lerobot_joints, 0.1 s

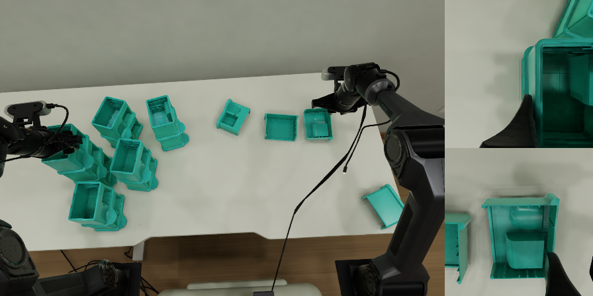R joints 2 126 -92 -5 51 5, 468 -314 112, 17 -8 -98, -3 -100 7, 29. L joints 29 85 -61 -10 49 25, 316 440 230, 34 4 -94, 12 -99 1, 69. Camera 25 8 852, 40 3 -91, -1 -100 -4
{"right_j1.pos": 1.6, "right_j2.pos": 125.9, "right_j3.pos": -92.4, "right_j4.pos": -5.4, "right_j5.pos": 50.6, "right_j6.pos": 5.5, "right_grip.pos": 29, "left_j1.pos": 28.5, "left_j2.pos": 85.3, "left_j3.pos": -61.3, "left_j4.pos": -10.3, "left_j5.pos": 49.5, "left_j6.pos": 25.2, "left_grip.pos": 69}

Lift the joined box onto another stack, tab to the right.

{"right_j1.pos": 1.6, "right_j2.pos": 125.9, "right_j3.pos": -92.4, "right_j4.pos": -5.4, "right_j5.pos": 50.6, "right_j6.pos": 5.5, "right_grip.pos": 30, "left_j1.pos": 28.5, "left_j2.pos": 85.3, "left_j3.pos": -60.4, "left_j4.pos": -10.1, "left_j5.pos": 48.4, "left_j6.pos": 25.0, "left_grip.pos": 66}
